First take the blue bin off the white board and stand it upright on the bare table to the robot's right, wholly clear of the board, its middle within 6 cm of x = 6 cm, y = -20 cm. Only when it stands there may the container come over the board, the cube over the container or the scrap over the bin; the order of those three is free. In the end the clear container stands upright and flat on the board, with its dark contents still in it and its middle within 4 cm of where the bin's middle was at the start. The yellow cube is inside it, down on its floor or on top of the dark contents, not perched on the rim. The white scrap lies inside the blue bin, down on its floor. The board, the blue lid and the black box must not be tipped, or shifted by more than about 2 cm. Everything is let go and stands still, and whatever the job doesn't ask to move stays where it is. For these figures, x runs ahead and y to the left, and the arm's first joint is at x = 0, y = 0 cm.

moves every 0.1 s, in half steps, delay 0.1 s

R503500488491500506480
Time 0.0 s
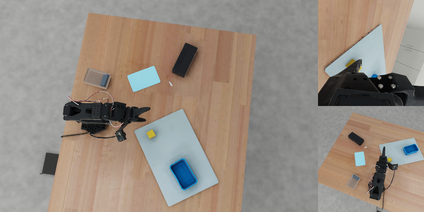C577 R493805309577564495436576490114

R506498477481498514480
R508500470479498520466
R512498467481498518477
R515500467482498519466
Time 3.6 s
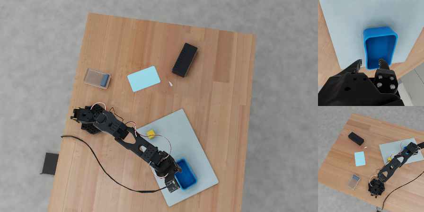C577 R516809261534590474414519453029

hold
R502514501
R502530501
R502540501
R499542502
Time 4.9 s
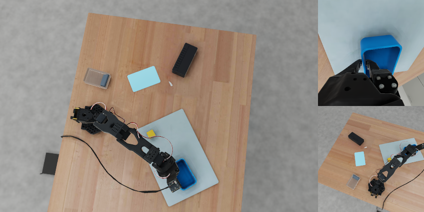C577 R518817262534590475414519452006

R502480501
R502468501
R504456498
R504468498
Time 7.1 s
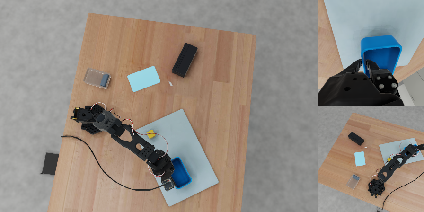C577 R512811263533591474413519455006

R442496493499512502495
R438496495497514501495
R433496499499514502495
R432496500498514503495
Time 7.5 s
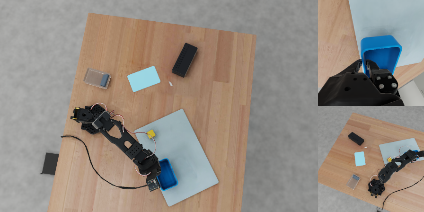C577 R501810262530591471409519464006

R432496500498514503495
R433498503498516503495
R433498506499516502495
R432498508498516503495
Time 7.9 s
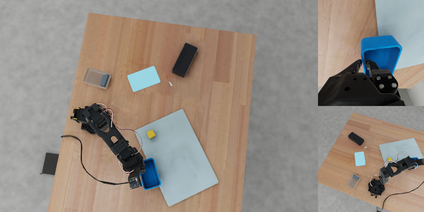C577 R489809263526591468405517473006

R433498510498518503495
R433500510499520502495
R433502510501522503495
R431504509501524506495
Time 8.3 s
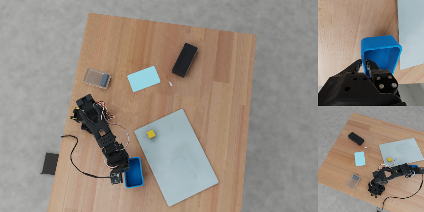C577 R476809265521591463402516485006

R432508505501526506495
R433510496501530506495
R459508497501518503495
R467510492501514503495
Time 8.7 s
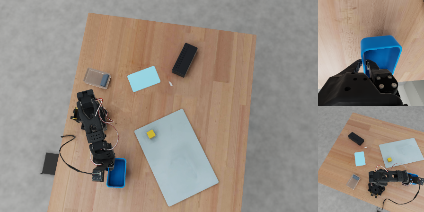C577 R461810266510591461401514506006

R465514488501516503495
R462516489503518502495
R476516496508510503495
R485518497505504503495
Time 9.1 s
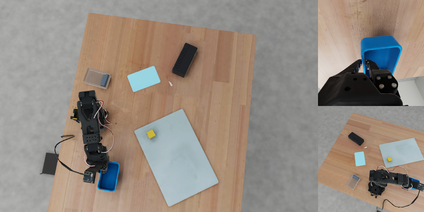C577 R456811264505590458402513516006

R488522499
R490522501503504502495
R492522502506504502495
R492520502504504501495
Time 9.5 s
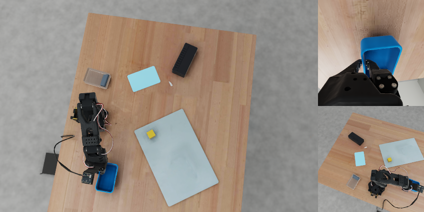C577 R454814263504591458402512518006

R491520503
R491520503506502502495
R493514503506502502495
R495510504
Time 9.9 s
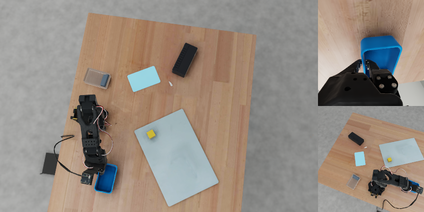C577 R452817262503591458403512520006

R496506502
R496506502
R496506502
R496506502
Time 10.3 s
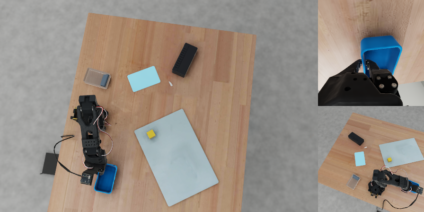C577 R452817262503591458403512521006

R499504502
hold
hold
hold
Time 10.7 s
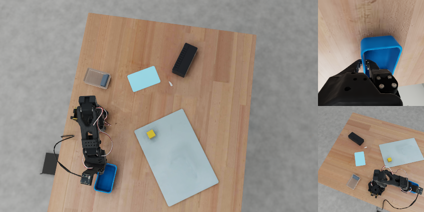C577 R452818263502592460403511521006

hold
hold
R494498501500502500514
R491496503500504500512
R494496501500504500510
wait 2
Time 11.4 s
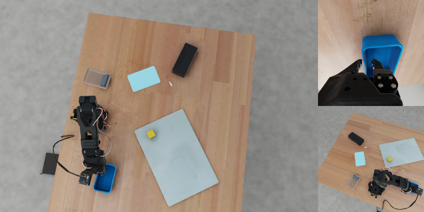C577 R451818263501592460403511523016

hold
hold
hold
hold
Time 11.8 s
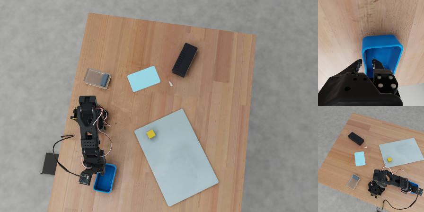C577 R451818263501592460403511523017

hold
hold
R502476501
R502452501
R526448501497492498500
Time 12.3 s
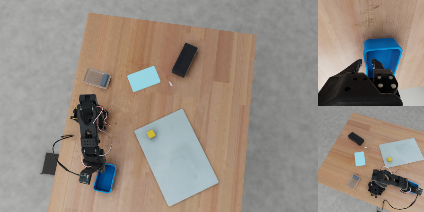C577 R451816265501593464403510523017

R548454503497484493500
R562472515502478494512
R567484519503476492512
R566492527504476493516
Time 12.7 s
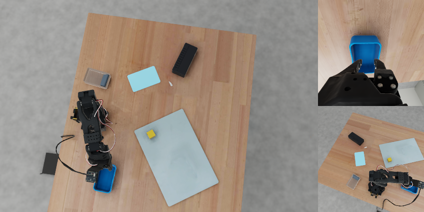C577 R458809266507593465402513515021

R564494531504476493510
R562492537504476493513
R559494542506476494508
R554494548506474494512
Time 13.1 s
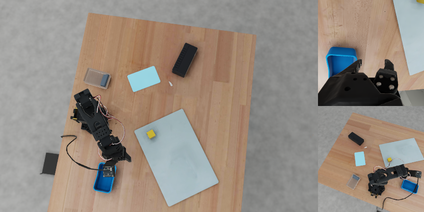C577 R471808273516595471401516499038

R549494552507474497509
R545494554507474497513
R543496558507476497509
R535496562507476497513
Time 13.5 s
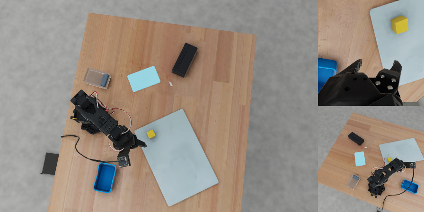C577 R481808285522596481404519481055

R530496566507474500509
R524498569507474500513
R518498570506474502509
R511498570506472502513
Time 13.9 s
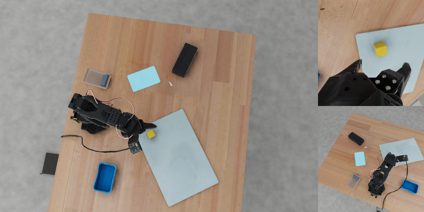C577 R487807298525596491408520466069

R505500571507472504509
R498502571507474504506
R491502571507474504500
R482502570506472506500
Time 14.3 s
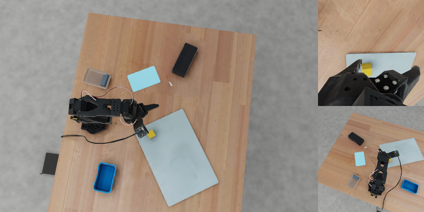C577 R488807312523597500416520450080

R478504569504470505500
R471504565503470507500
R465504563503472507500
R457508558502472508500
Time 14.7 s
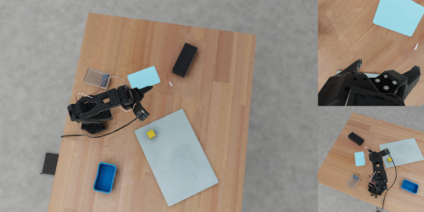C577 R484807326520598508427520435080

R453508553500470507500
R446508545499470509500
R442510540496470509500
R439512534496470509500
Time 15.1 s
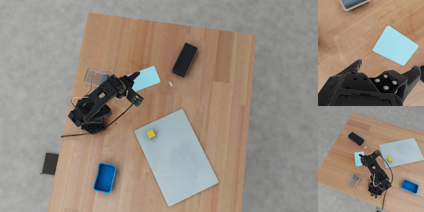C577 R475808336514598512438518423080

R436512527496470507500
R459508514497482505500
R466506508495484504500
R459508507495484504500
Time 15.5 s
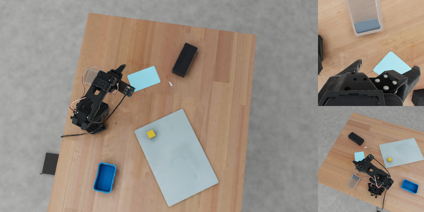C577 R464810342507599512453514413080

R461508505495482504500
R476506500496488502500
R481506499497492501500
R478506497496492502500
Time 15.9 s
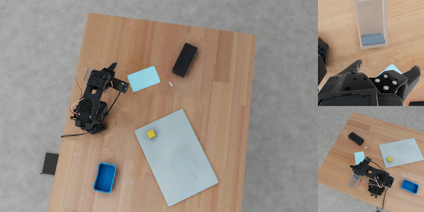C577 R458811344504599511462511408080

R478504500497490501500
R482504498497492501500
R482506498497494501500
R484506499497494501500
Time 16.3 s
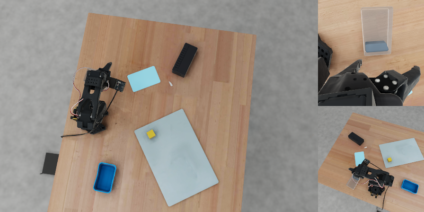C577 R454811344502600509467510406080

R485506497497492501500
R488504497497494501500
R492502497
R497502498
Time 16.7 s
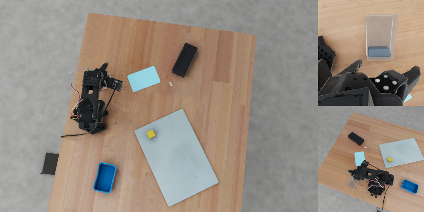C577 R451812343501600508471508405080

hold
hold
R499522497
R500540493497502501500
R500546493
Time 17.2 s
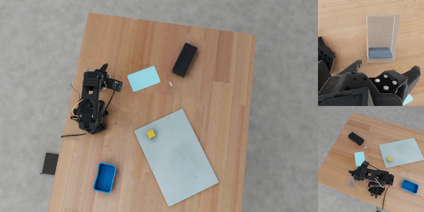C577 R451814343501600509471509405080

R499546494
R504530505493502500481
R508512517493500500481
R504504515497500501464
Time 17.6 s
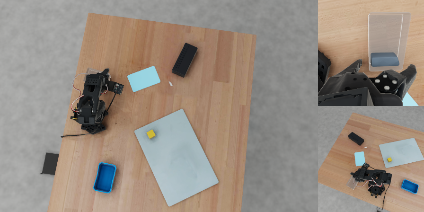C577 R451821343501600506470506405070

R501502506500500500474
R501502498497500501481
R501502498497500501482
R501502498497500501482
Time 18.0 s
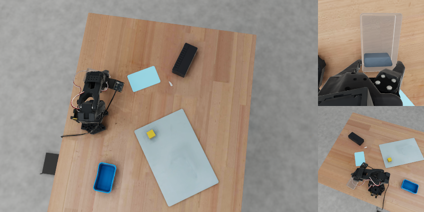C577 R452821345501600507470507405058

R501492498
R501480498
R500464500
R500450507
R501464513508500498490
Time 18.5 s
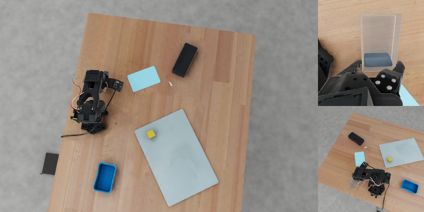C577 R451819343501600500470501405058

R501484510507500500490
R501494506
R501494506
R501494506
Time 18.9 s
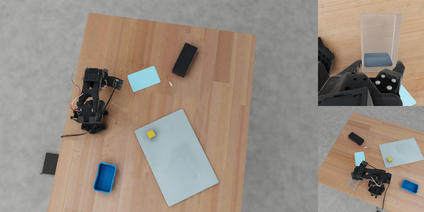C577 R451815344501600502470502405058

R501494506
R499494504
R501496503
hold
hold
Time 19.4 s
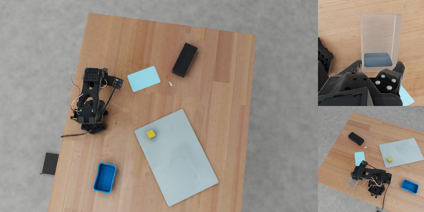C577 R452814344501600504470504405058

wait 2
R517496497503516499490
R533490493503532499490
R540488491503540499490
R540490491503540499490
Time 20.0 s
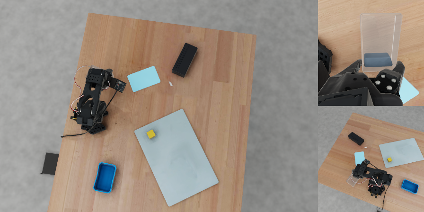C577 R455813344502600505460505408058

R538490490503540499490
R539490488503542499490
R539490488503544499490
R539492485503544499490
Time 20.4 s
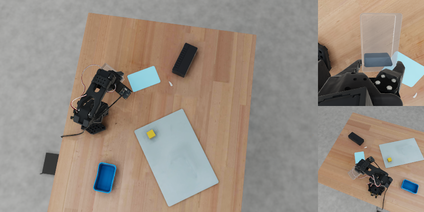C577 R464811341504600506434507425058

R540494483503542499490
R539494481500542500490
R541494479500542500490
R539498478499542502490
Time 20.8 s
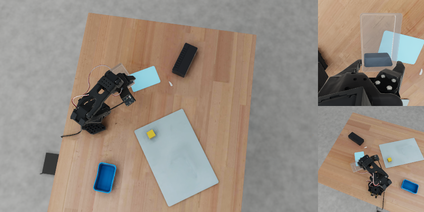C577 R472808338508599509416512447058

R538500475499542502490
R539500473502542501490
R542502470502544501490
R541502467502542501490
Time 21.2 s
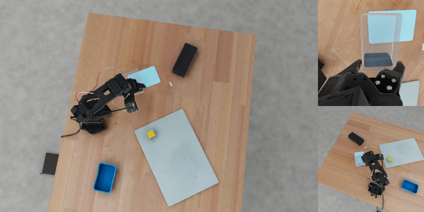C577 R480808333510599506404511473058

R541502465502542501490
R541502465503544499490
R541504460503544499490
R541506457502542501490
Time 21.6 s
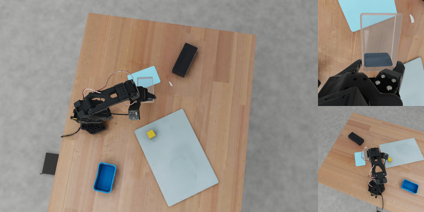C577 R488807326513599505401513502058

R541506453502542501490
R541506450501542498490
R537508445501542498490
R535510441502542501490
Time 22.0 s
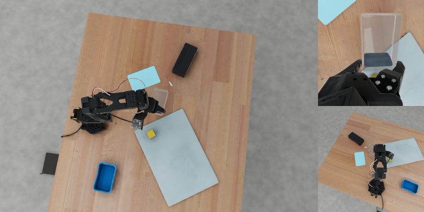C577 R497808316515599502406514530058

R534510439502542501490
R531510436501540498490
R526512436501538498490
R523512434502538501490
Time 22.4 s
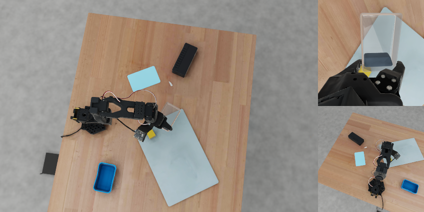C577 R503809304517599498418515555058

R521514432502538501490
R517514432503536499490
R512514431502534501490
R510514432502534501490
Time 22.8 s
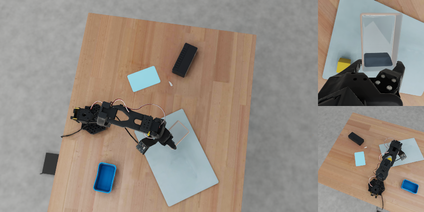C577 R508810290518598494434517573058

R505516431502532501490
R502516432500530500490
R499512458502520501490
R498514467502516501490
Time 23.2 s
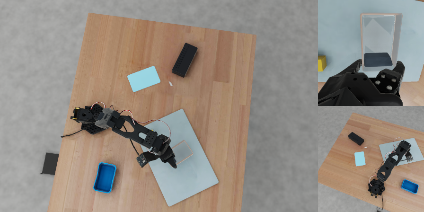C577 R510812277518598490450518585058

R498516463502518501490
R495518461502520501490
R497514476502512501490
R497518486503508502490
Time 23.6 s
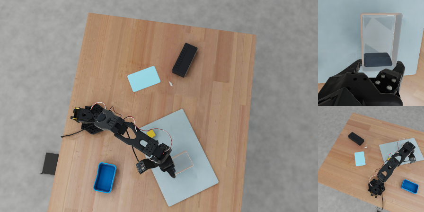C577 R510813270518598488459518589058

R498524489503508502490
R495524489502508501490
R496520492502506501490
R497522493
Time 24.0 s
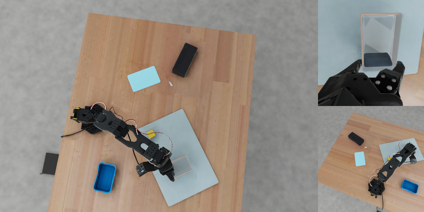C577 R509816267518598488462518591058

R496522495503506502490
R496522495503506502490
R496518495
R498514496
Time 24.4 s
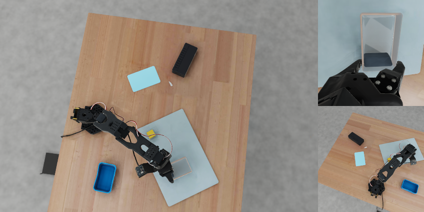C577 R509818266516598488463517592058

R498508499
R497508501
R497508501
R499508502
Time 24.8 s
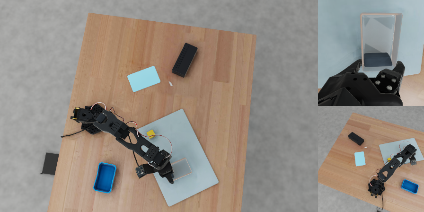C577 R509819266517598488464517592058

R499508502
R497506501
R497506501
R499504502
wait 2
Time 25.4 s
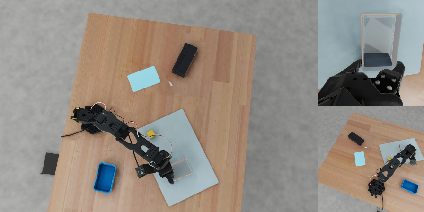C577 R509819265517598488465518592058

R497502505502500501514
R496498509502498501509
R499494504500498500506
R503492502
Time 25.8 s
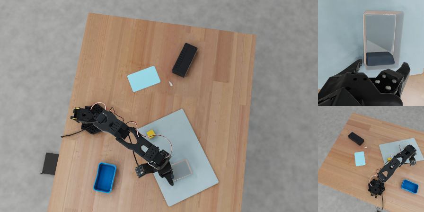C577 R508820266515598489465516592066

R504492501
R503494502
R503494502
R504492501
R501494498
R502496501
R502496501
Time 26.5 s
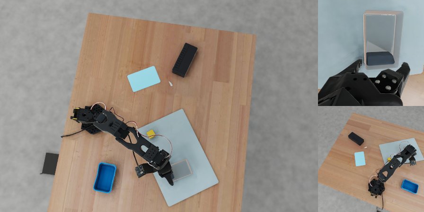C577 R509820266516598489465517592066

hold
hold
R500476500
R500452500
R497448508497488498500
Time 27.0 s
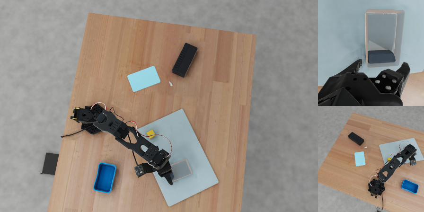C577 R508817267514598490465515592066

R495456518494476498500
R485474529496470502495
R482492534497466505495
R484498535495464504493
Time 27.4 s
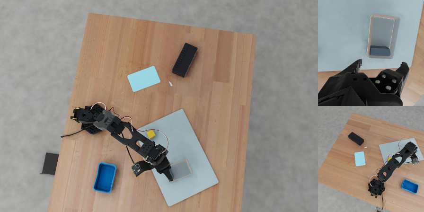C577 R506809269518598488452519586063

R484500535495464504495
R483502537495462504493
R484502535495462504495
R486504532495462504494
